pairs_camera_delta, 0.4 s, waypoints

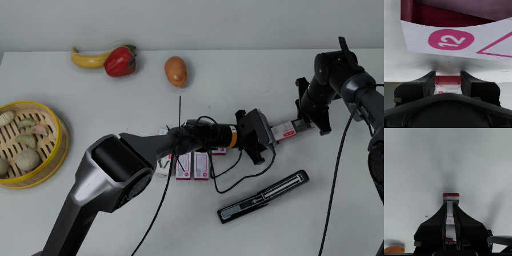R 279 -22 852, 3 42 91, 28 87 -41, 12. L 200 22 883, 83 2 55, -27 -86 43, 36. Camera 830, -3 -43 -90

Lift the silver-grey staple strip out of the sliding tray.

R: position x=-2 y=-3 z=-12 rotation rx=-0.4 ry=+0.0 rz=+0.0 grip=-3 | L: position x=+0 y=-1 z=+0 rotation rx=+0.1 ry=+0.0 rz=+0.0 grip=-1
